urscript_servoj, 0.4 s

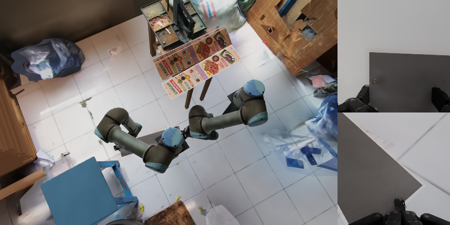R joints 154 43 70 -239 -108 -157, 127 91 15, 53 37 -77, 57 -82 0, 0. L joints 118 20 81 -182 -85 -139, 260 598 6, -18 -1 -98, -21 -98 5, 88. Camera -208 429 2247, 24 -14 -96, -52 -86 0
servoj([2.6805, 0.7509, 1.2151, -4.1777, -1.8790, -2.7372]) # right
rq_move(255) # right
servoj([2.0661, 0.3426, 1.4131, -3.1684, -1.4862, -2.4261]) # left
rq_move(0) # left

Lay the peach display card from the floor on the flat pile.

servoj([2.0095, 0.3205, 1.3787, -2.9867, -1.4122, -2.4996]) # left
